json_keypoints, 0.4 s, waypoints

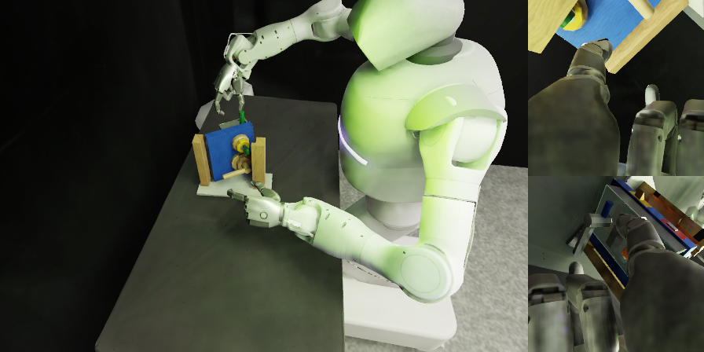R 537 -249 173, -23 36 -90, -97 -17 17, 57, tips -57 -56 202, -55 -124 201, -29 -73 101, -9 -76 96, 11 -84 87. L 458 107 124, 51 -79 -35, 84 54 4, 58, tips -53 63 199, -51 132 198, -23 80 98, -2 81 92, 15 86 84. Camera 364 727 826, 4 -70 -72, -100 -5 0
{"right": {"points": [564.5, -292.4, 280.9, 575.0, -241.9, 165.9, 499.9, -255.4, 179.2], "thumb": [-57.3, -55.7, 201.8], "index": [-54.8, -123.9, 200.8], "middle": [-29.1, -73.4, 100.8], "ring": [-8.9, -76.5, 95.9], "little": [10.6, -84.5, 87.0]}, "left": {"points": [396.8, 201.2, 165.9, 491.1, 127.7, 125.8, 425.6, 86.1, 123.0], "thumb": [-52.9, 62.6, 198.6], "index": [-51.0, 131.6, 197.9], "middle": [-23.1, 79.9, 98.1], "ring": [-2.3, 81.1, 92.4], "little": [14.9, 85.8, 84.0]}}

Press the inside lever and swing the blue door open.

{"right": {"points": [565.0, -293.3, 284.1, 576.5, -242.6, 168.8, 499.1, -256.6, 182.6], "thumb": [-57.3, -55.9, 201.8], "index": [-54.7, -123.6, 200.8]}, "left": {"points": [395.2, 203.7, 167.2, 490.7, 130.9, 127.3, 423.3, 88.0, 124.5], "thumb": [-52.8, 62.8, 198.6], "index": [-50.9, 131.4, 197.9], "middle": [-23.1, 80.0, 98.0]}}
